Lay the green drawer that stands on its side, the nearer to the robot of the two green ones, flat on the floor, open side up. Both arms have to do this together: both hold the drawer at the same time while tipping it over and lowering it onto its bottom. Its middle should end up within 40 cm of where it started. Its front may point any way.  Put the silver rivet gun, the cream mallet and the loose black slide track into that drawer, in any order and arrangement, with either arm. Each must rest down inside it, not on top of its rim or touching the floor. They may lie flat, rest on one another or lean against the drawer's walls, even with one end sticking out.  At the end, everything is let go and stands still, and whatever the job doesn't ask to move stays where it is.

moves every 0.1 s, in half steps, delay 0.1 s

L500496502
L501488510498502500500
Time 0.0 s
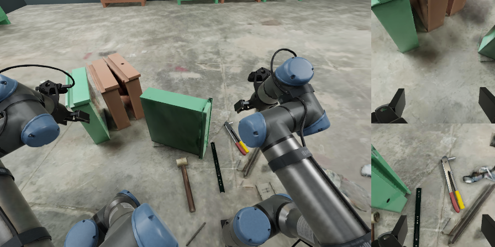C547 R562623377497587548600499508088 L384626366500588548600497506088

L501474522494504498500
L502460536492508496500
L503450550488508495500
L506444564486510495500
L511442579484512495500
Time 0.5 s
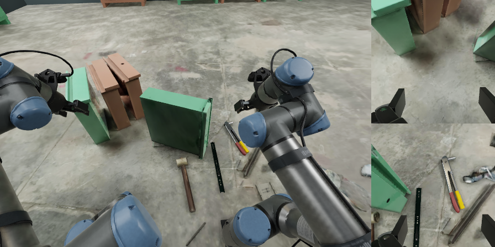C547 R562623377497587548600499508088 L385617374504591541600495501088

L517444591482514497500
L526450606480516497500
L535460616480516499500
L549470625480518499500
L564484632478518503500
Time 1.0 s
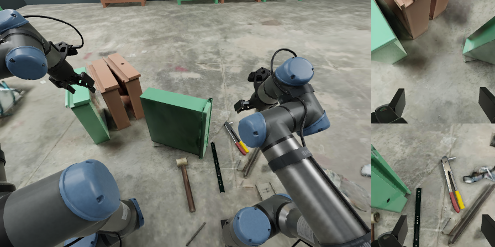C547 R562623377497587548600499508088 L391607398511596526599492490088

L578498635478518503500
L592514632478518505500
L605528622480518507500
L617538613479518509500
L624550602481518509500
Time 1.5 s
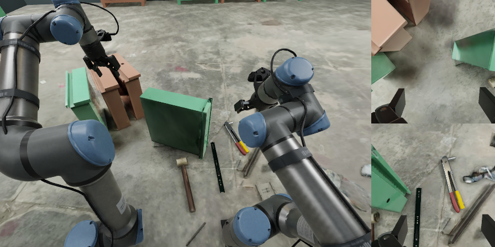C547 R562623377497587548600499508088 L412610427509599508597493477088

L627558588483516509500
L624560570487516509500
L615560553487514509500
L604556540490512507500
L586550529492510508500
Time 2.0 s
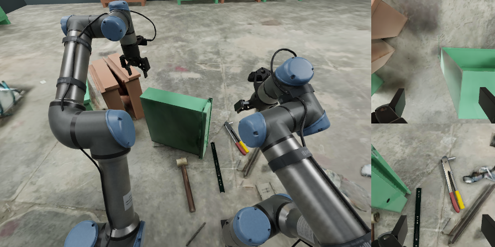C547 R562623377497587548600499508088 L439622442502600496594497466088

L565538520496508506500
L539524510496506504500
L518512505
L506504502
hold
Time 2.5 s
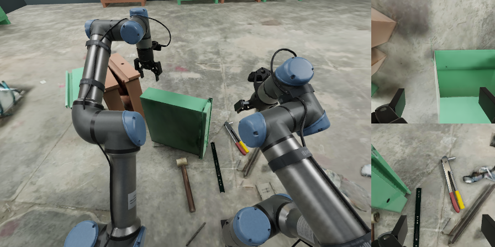C547 R562624377497587548600499508088 L447628445499600494593498462088

hold
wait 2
R496498504498500500500
R487494511492502502500
R474486525482506505500
R462482538470508506500
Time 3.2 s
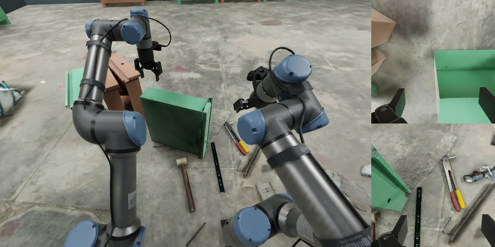C547 R560623379497590544600500507088 L448628445499600494593498462088

R451480551461512508500
R440484563455516509500
R434490572451520509500
R431500576447522509500
R431508580445524507500
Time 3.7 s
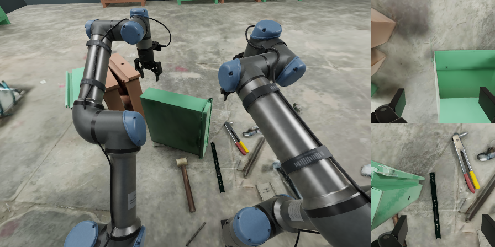C547 R546620393494599511600507493088 L448628445499600494593498462088

R433518578445526507500
R437526576448528505500
R444532569450526503500
R450536561456524501500
R459534550462520502500
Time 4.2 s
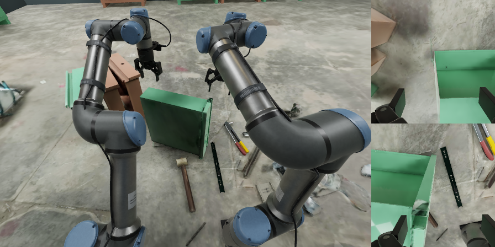C547 R532625409489596473596503471088 L448628445499600494593498462088

R470528536472518500500
R483518523482512499500
R493508510492506500500
hold
hold
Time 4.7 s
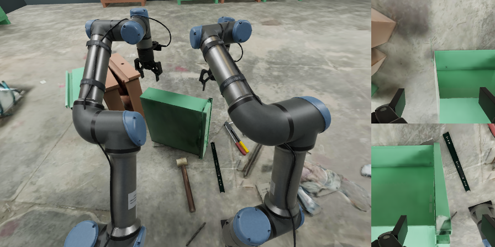C547 R528629414486591461593498463088 L448628445499600494593498462088

hold
hold
R498510494498500500467 L500500500500500500460
R497520488494500502467 L500500500500500500460
R495530482492500504468 L500500500500500500460
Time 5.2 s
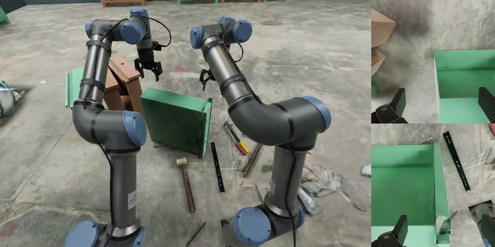C547 R528631413486590460593498462072 L448628445499600494593498462070

R493526482494500504484 L500500500500500500475
R497520486496500502500 L500500500500500500490
R497514490496500502500 L498512496498500502500
R496512492 L498522494496500502500
R497514490496500502500 L498528494494500504500
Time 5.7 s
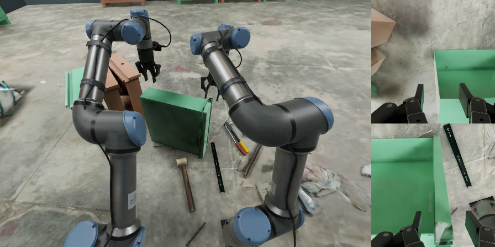C547 R527635410484588456593498463055 L448630444499600492593498462045

R498512492 L500522494494500504500
R498508492498500502500 L500520494494500504500
R498508492 L500522496494500502500
R498508494498500502500 L498520496
R498506494 L498520496494500502500
